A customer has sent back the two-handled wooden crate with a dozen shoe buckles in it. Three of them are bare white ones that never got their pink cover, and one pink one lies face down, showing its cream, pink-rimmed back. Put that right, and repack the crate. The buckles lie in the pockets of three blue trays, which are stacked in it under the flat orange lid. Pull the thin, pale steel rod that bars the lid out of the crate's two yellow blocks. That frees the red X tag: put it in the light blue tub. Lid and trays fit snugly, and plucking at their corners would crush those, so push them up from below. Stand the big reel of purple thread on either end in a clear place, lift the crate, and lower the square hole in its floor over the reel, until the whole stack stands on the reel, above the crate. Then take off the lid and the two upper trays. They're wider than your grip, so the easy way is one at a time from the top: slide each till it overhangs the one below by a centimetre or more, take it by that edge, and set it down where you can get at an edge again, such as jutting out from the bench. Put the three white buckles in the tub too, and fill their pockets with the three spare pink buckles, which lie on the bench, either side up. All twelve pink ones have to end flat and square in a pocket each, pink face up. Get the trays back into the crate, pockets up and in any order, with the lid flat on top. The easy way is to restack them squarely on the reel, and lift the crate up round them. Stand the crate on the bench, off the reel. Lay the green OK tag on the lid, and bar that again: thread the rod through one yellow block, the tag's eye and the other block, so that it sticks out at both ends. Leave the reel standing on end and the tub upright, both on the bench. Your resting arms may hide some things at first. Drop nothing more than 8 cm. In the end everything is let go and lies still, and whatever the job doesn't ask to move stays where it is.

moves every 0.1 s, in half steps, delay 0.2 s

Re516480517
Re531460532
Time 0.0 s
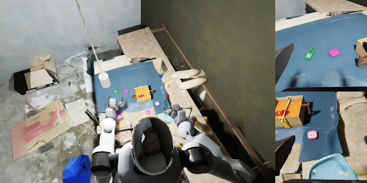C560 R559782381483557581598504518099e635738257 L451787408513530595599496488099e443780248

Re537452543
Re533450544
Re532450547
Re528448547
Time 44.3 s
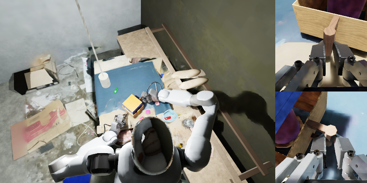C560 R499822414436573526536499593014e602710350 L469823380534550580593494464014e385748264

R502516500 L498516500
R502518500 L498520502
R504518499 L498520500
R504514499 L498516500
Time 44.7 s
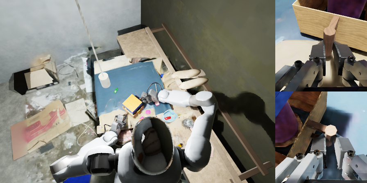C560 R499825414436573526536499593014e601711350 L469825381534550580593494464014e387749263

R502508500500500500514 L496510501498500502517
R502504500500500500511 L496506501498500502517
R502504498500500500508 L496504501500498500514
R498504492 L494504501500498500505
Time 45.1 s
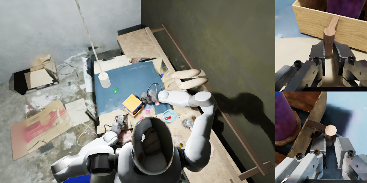C560 R500826415437573526536498593022e601712350 L469826380535550579593494463025e387750263

R498504492 L494506501
R498504492 L494506501
R498504492 L494506501
R499502494 L494506501
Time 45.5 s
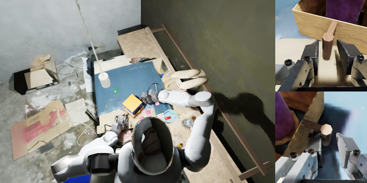C560 R500826415436573526536498593023e601712350 L470826381535550580593493464029e387750263

R499502494 L494506501
R499502494 L494506499
R499502496 L494506499
L496504501
L496504501
L496504501
L496504501
L496504501
hold
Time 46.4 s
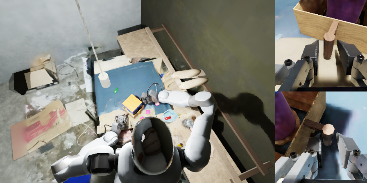C560 R500826415436573526536498593023e601712350 L469827381534550580593494464029e387750263

hold
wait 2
R520480496 L489486476
R541458492 L478472451
R534464497 L484476460
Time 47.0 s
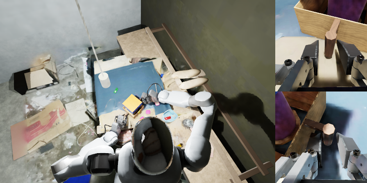C560 R501826413436573526536499593023e602711350 L468826379534550580593494464029e386749262

R522454506502500500540 L491474473505504495500
R519442504500498500540 L485468477511508492500
R523440514502500500540 L481476475509508494500
R511436512502500500540 L493474493511508492510
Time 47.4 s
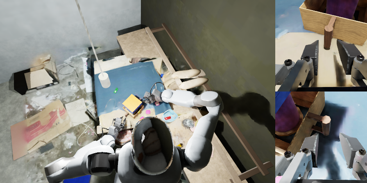C560 R507817413436573525536499593052e608705347 L465821372537547580592492462029e382741260

R498428500500500502535 L504470507514512487510
R495418503500500502523 L500472512516512487508
R496418503500500502509 L495476513516512489500
R495418503 L497472513516512489500
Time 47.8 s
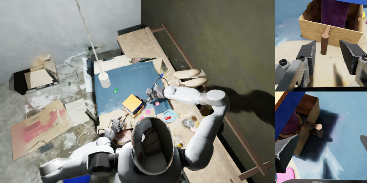C560 R510805414437573526537499593097e613698345 L465815371547536580588488453039e379736259

R496420503 L495472515516510489500
R489422496502502498500 L496486509524512516500
R482422489500506498500 L493498506531514543500
R477424486500508498500 L496500503532514547500
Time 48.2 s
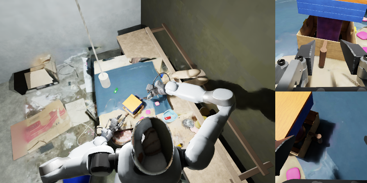C560 R509791414437573526538499593099e616691343 L465810373555524580583495444040e379736260

R464444475499516494500 L498500500533516552500e504504491
R449460461496522493500 L498502500539516560500e504504491
R448474453497516495500 L498498502531512545500
R448484455496516493500e462474524 L500498500530514547500
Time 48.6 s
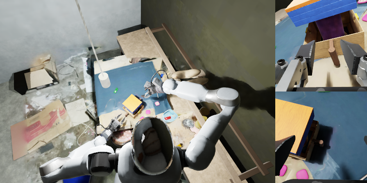C560 R504780410444576532550499587099e616686342 L465810373555525580568541440040e379737259

R446492454496524491500e444468536 L498500500539518560500
R453494459498516490500 L500498500529512543500
R454498456496516493500 L498500500529512543500
R454496462496522491500 L500500498536516556500
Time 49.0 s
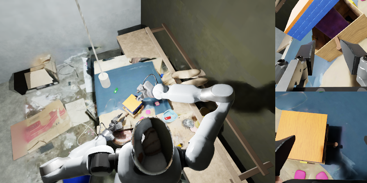C560 R495779401455581538563498577099e606682348 L466810373554526580539577449040e379737260

R449496457496516493500e429468531 L498500500530514545500
R471494479e456460515 L500498500533516551500
R498494500 L498500500544520567500
R505498503 L501484504536518536500
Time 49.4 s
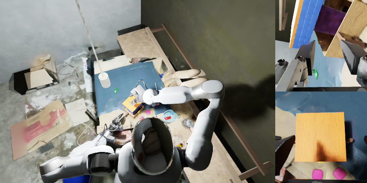C560 R487778395462583540570498571099e598680353 L466811373553527580505594466040e379736261

L504470509524516497500
Re491474498 L500482508513508491500e507514496
R498496502e489470498 L498488509509508492500e509516496
R499496504 L503480505510510490500
